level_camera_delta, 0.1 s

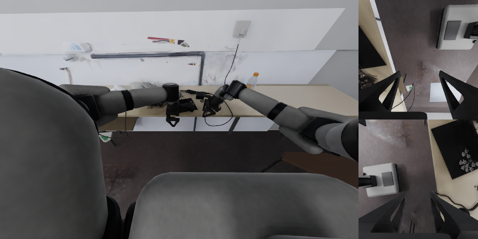R 151 462 502, -42 91 7, 16 0 99, 52. L -31 468 452, 1 100 1, 0 1 -100, 89. Base. Camera 559, 0 72 69, 100 0 0

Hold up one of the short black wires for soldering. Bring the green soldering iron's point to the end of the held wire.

R500500500500500500499 B510499500
